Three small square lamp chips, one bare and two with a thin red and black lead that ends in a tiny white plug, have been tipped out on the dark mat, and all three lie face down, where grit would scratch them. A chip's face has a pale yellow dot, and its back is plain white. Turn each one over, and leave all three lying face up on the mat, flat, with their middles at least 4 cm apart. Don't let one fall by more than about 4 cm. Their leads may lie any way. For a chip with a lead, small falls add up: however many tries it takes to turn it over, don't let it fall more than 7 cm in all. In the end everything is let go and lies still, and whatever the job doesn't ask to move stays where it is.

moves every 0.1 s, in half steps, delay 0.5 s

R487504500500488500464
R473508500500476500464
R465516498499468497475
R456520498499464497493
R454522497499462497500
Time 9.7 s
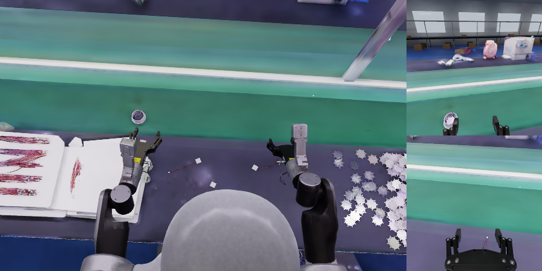C567 R573756352494558581600501506070e591745225 L456750359519526595598500481069e436744219

R455520499499460497500e575454525
R455518499499460497500e568454535
R457516500499460497500
R454516501501462498500
R456516502502462496500
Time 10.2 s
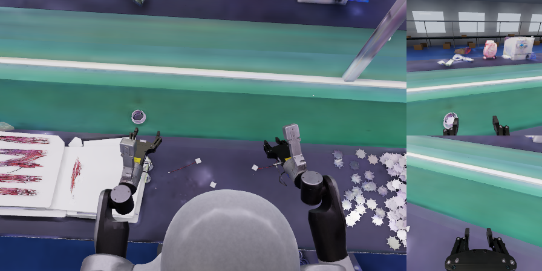C567 R562758351471557577594502534035e602739228 L456750359519526595598500481069e436744219

R453516500501460498500
R455514504501462498500
R455514504501462498500
R453514503501462498500
R455514504503462499500
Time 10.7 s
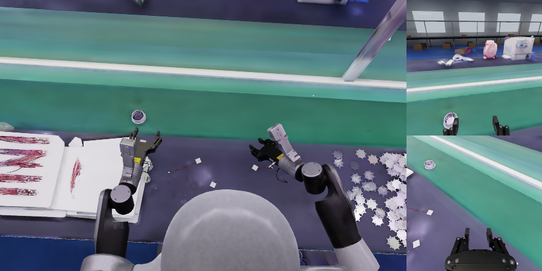C567 R549763351446557561576502565035e614731237 L456750359519526595598500481069e436744219

R451512504502462501500
R453512505500462500500
R452510506500460500500
R454510506502460501500
R454510506502462501500
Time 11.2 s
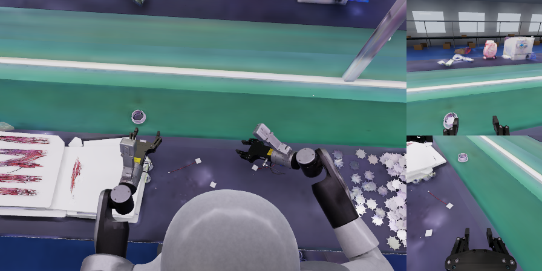C567 R536767350428557539548501588035e614728251 L456750359519526595598500481069e436744219

R455512504500462500500
R455512504500462500500
R459510506502464501500
R464510504502468501500e451464569
R475506505500476500500e466462557
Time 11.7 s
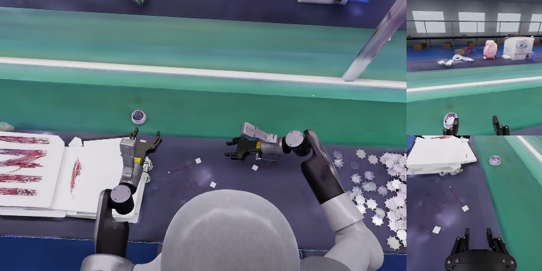C567 R524771349418557510513501599035e606726268 L456750359519526595598500481069e436744219

R487508504502478496500
R485506503501480498500
R481506502500482500500
R485504503500484500500
R496504503502490496500
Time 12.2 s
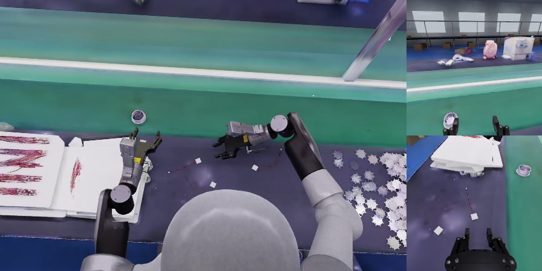C567 R515774349418556486483501599035e594721284 L456750359519526595598500481069e436744219

R498506504503490495500
R491508500500486500500
R495508502500486496500e448444540
R508510506503490490500e467464524
R511506506502494492500
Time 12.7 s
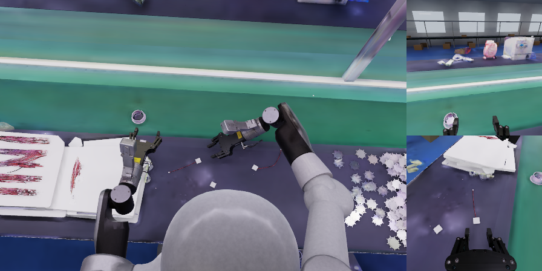C567 R512776349421556475469500595035e584713294 L456750359519526595598500481069e436744219

hold
R504502500e505506498
R504502500e509508496
Re510510494
hold
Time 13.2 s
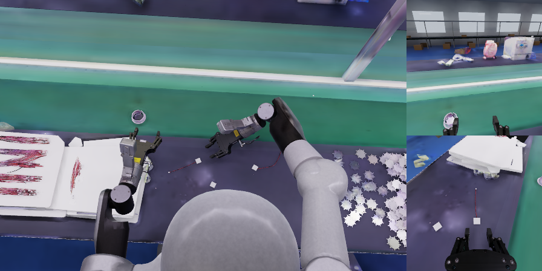C567 R510776349423556469463500593035e577705300 L456750359519526595598500481069e436744219

hold
R502504501e505506496
Re510510494
R496496500
hold
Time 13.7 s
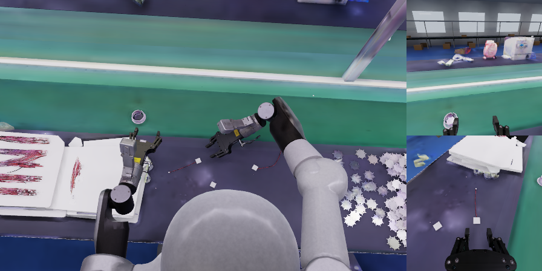C567 R510776348423556469463500593035e577704300 L456750359519526595598500481069e436744219

R504504502e506506497
Re510510494
Re510510494
Re510510494
Re510510494
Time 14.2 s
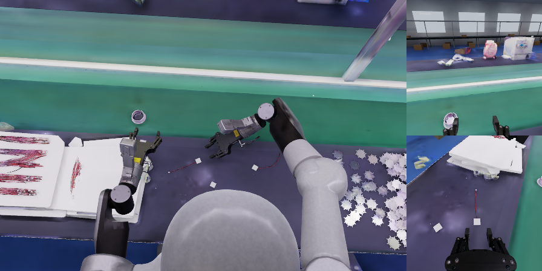C567 R510777348423556469463500593035e577704300 L456750359519526595598500481069e436744219

Re510510494
Re510510494
R485508494
R470518489
R458528481
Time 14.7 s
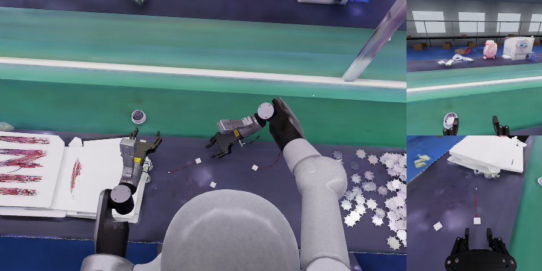C567 R511777348424557469462500593035e576704301 L456750359519526595598500481069e436744219

R463530481
R471524483
R478522486
R486522493
R488522492
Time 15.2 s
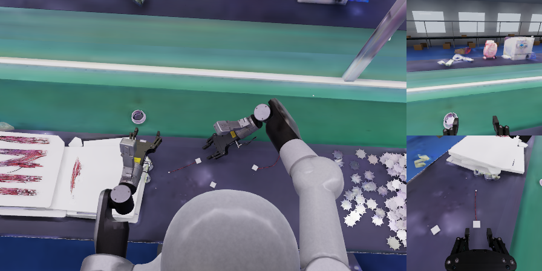C567 R506779347424557469462500593035e574705300 L456750359519526595598500481069e436744219

R490516493500498500500
R496516495
R496516498
R496514498
R496514498
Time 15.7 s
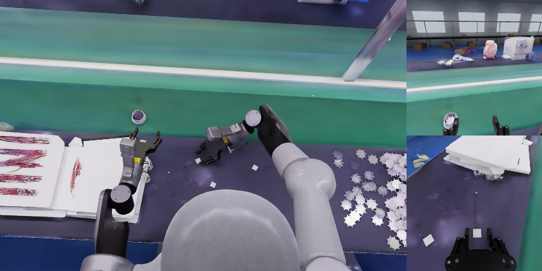C567 R500784345424556468462500593035e569708299 L456750359519526595598500481069e436744219

R497514496
R499510497
R499504497
R501504498
R502504496
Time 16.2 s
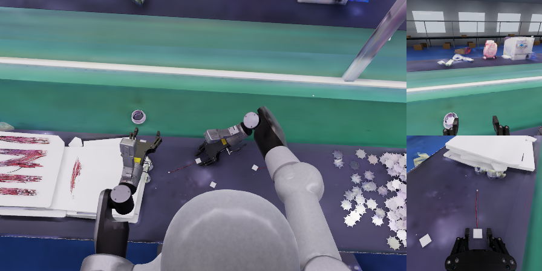C567 R500787345424557468461500592035e564711298 L456750359519526595598500481069e436744219

R502504496
R501504498
R501504498
R501504498
R501504498
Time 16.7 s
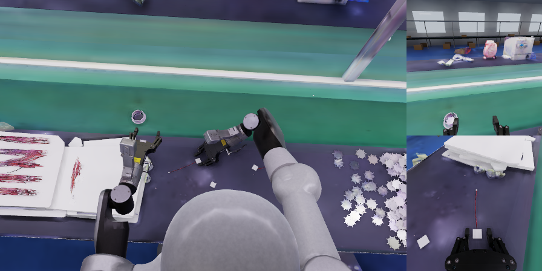C567 R500788344424556469462500592035e562712298 L456750359519526595598500481069e436744219

R501504498
R501504498
R501504498
R501504498
R501504498500500500476
R501504498500500500476
R501502498500500500483
R500500500500500500495
R502500501500500500495
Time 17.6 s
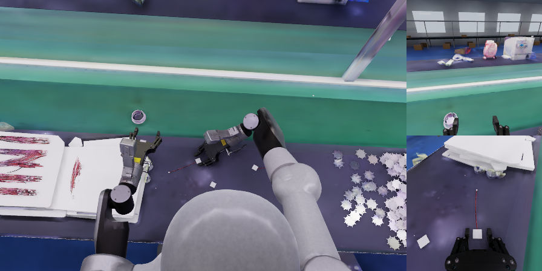C567 R500788344424557469462500592035e562712298 L456750359519526595598500481069e436744219

R502500501498500499495
R500492500500500500505
R500482500
R504470502
R503462506
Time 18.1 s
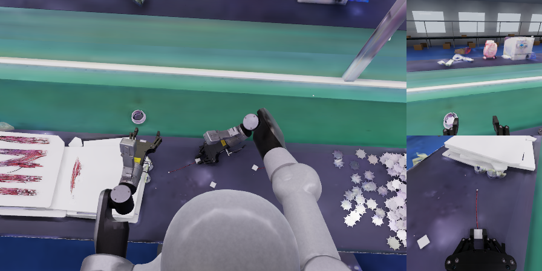C567 R500788344424557469461500592017e564711298 L456750359519526595598500481069e436744219

R502474505
R500486504
R498494504
R499494506
R500494504
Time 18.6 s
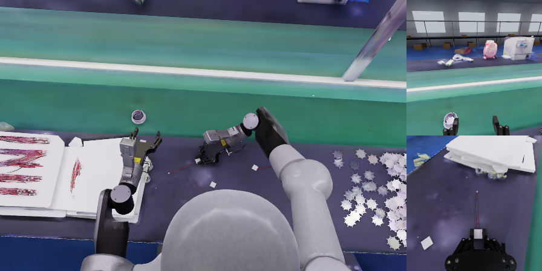C567 R500785343424557468461500592017e569708300 L456750359519526595598500481069e436744219

R496494503
R496496503
R498498504
hold
hold
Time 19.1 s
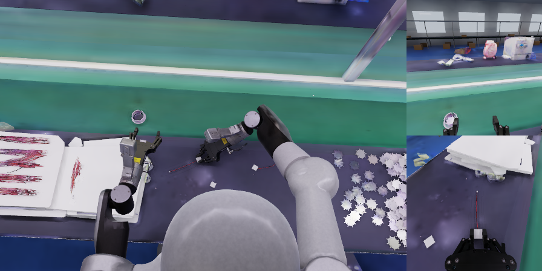C567 R500783344424557468461500592017e572706300 L456750359519526595598500481069e436744219

hold
hold
R497496496512492504500
R496490495524482506500
R498492495530478507500
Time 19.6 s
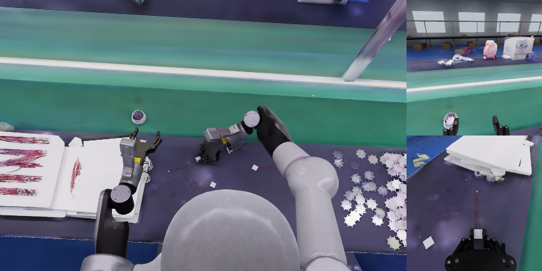C567 R500783344424557469461500592017e572705301 L456750359519526595598500481069e436744219

R497494496530478507500
R499498493530478507500
R498498495530478507500
R500500496529476508500
R498500495529476508500
R496502495530476507500
R498500495529476506500
